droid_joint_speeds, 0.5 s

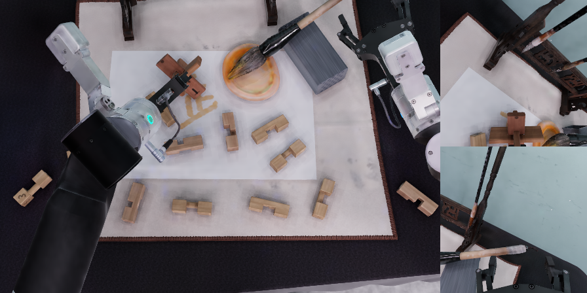R joints 11 33 -25 -83 14 -7 -2, 588 -228 131, 95 30 -6, 30 -88 36, 70. L joints -13 7 20 -98 -84 28 56, 506 75 66, 65 -26 -72, 35 -73 58, 9. Camera 143 -5 860, 31 1 -95, -3 -100 -2

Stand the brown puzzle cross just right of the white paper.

[-0.40, 0.28, 0.13, -0.38, 0.06, -0.04, -0.05, 0.00, -0.14, 0.02, 0.02, -0.21, -0.25, 0.01, 0.38, 1.00]
